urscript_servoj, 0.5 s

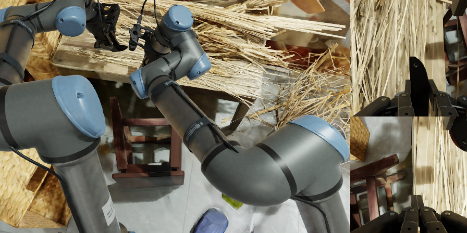R joints -46 -143 -59 -52 109 -46, 662 263 79, -3 41 -91, 100 4 -1, 1. L joints -67 -129 -75 -73 73 112, 720 382 87, 0 -32 -95, -100 -2 0, 24. Camera 136 35 1010, 36 8 -93, 21 -98 0
servoj([-0.8090, -2.4918, -1.0234, -0.9082, 1.8989, -0.8103]) # right
rq_move(252) # right
servoj([-1.1725, -2.2515, -1.3076, -1.2786, 1.2720, 1.9566]) # left
rq_move(184) # left

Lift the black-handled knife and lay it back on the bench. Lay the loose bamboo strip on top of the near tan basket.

servoj([-0.7354, -2.3350, -1.2988, -0.8018, 1.9122, -0.8665]) # right
rq_move(255) # right
servoj([-1.1693, -2.2091, -1.5051, -1.0970, 1.3245, 1.9556]) # left
rq_move(255) # left
